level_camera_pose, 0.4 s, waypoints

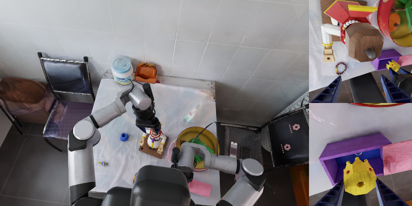R 171 1146 158, 3 99 -14, 90 -9 -43, 49. L 7 993 376, 24 95 -19, 94 -28 -21, 64. Camera 1264, 2 87 49, 100 -2 0
R543787290503599486590491457049 L502748344524595481594472479064

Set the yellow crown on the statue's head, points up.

R539779297474595516590530467042 L491752333555577468583446513064
